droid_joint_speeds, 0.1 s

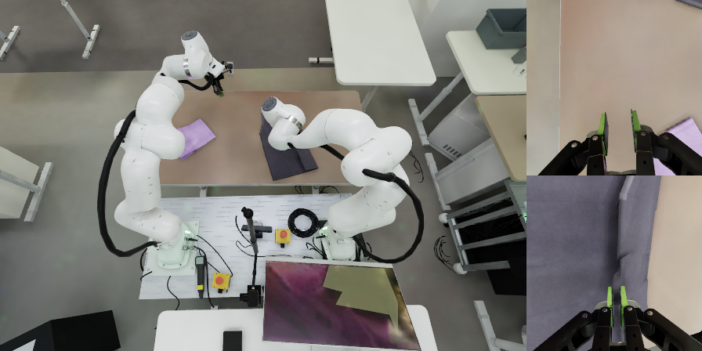R joints 6 5 29 -128 -26 121 42, 443 -191 57, 9 -37 -92, 20 -90 38, 11. L joints -21 29 7 -80 -17 114 74, 689 173 149, 4 -21 -98, -98 -18 -1, 31. Camera -240 -25 1150, 41 -1 -91, -3 -100 0

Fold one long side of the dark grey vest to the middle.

[0.00, 0.00, 0.00, 0.01, 0.01, -0.01, 0.00, 0.97, 0.00, 0.00, 0.00, 0.00, 0.00, 0.00, 0.00, 0.65]
